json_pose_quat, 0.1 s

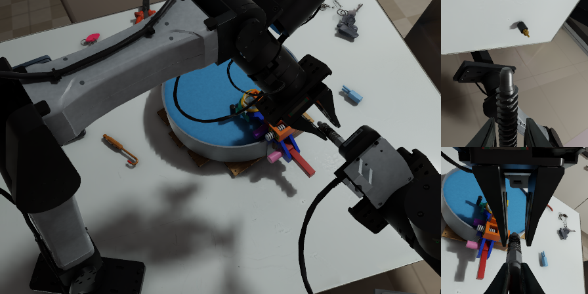R 163 -108 263, 78 49 -38, 62 -64 46, 9. L 216 -76 239, -22 -66 -72, 61 -66 43, 22. Camera -88 -1 737, 46 12 -88, 13 -99 -7
{"right": {"position": [0.163, -0.108, 0.263], "rotation": [0.012, -0.713, -0.426, -0.557], "gripper": 0.009}, "left": {"position": [0.216, -0.076, 0.239], "rotation": [0.308, 0.886, 0.270, -0.216], "gripper": 0.022}}

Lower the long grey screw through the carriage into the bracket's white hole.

{"right": {"gripper": 0.000}, "left": {"position": [0.217, -0.071, 0.245], "rotation": [0.307, 0.887, 0.270, -0.216], "gripper": 0.021}}
